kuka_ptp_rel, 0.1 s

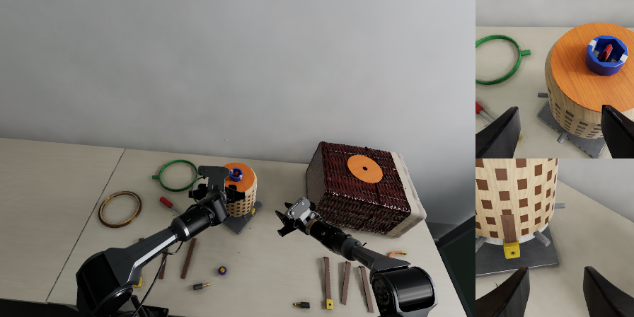R joints 14 93 -37 -49 -31 23, 365 -123 156, 69 56 -45, 67 -73 11, 41. L joints -47 88 -75 42 56 -65, 351 107 282, 75 5 -66, 5 -100 -2, 65. Camera -111 36 962, 66 2 -75, 6 -100 3

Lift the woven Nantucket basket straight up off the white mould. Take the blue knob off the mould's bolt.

R: PTP_REL {A1 0.73, A2 4.41, A3 -1.81, A4 -1.90, A5 -1.94, A6 0.79}
R: GRIP(40.3)
L: PTP_REL {A1 -1.22, A2 5.61, A3 -5.65, A4 2.54, A5 2.76, A6 -4.11}
L: GRIP(63.9)
